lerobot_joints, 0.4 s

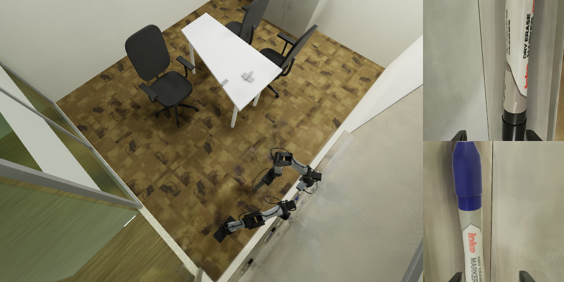R joints 63 120 96 -51 23 -33, 266 68 73, 45 3 -89, 89 4 45, 29. L joints 26 73 41 -34 12 116, 263 401 68, 44 -1 -90, -90 4 -44, 30. Camera -92 -374 1735, -27 29 -92, 72 69 0
{"right_j1.pos": 62.9, "right_j2.pos": 120.3, "right_j3.pos": 95.7, "right_j4.pos": -51.1, "right_j5.pos": 22.7, "right_j6.pos": -32.7, "right_grip.pos": 29, "left_j1.pos": 26.4, "left_j2.pos": 73.1, "left_j3.pos": 40.7, "left_j4.pos": -34.4, "left_j5.pos": 12.0, "left_j6.pos": 116.4, "left_grip.pos": 31}

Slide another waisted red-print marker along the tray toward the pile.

{"right_j1.pos": 62.8, "right_j2.pos": 121.2, "right_j3.pos": 96.1, "right_j4.pos": -51.7, "right_j5.pos": 23.1, "right_j6.pos": -32.3, "right_grip.pos": 30, "left_j1.pos": 26.4, "left_j2.pos": 73.2, "left_j3.pos": 40.7, "left_j4.pos": -34.8, "left_j5.pos": 12.1, "left_j6.pos": 116.5, "left_grip.pos": 30}
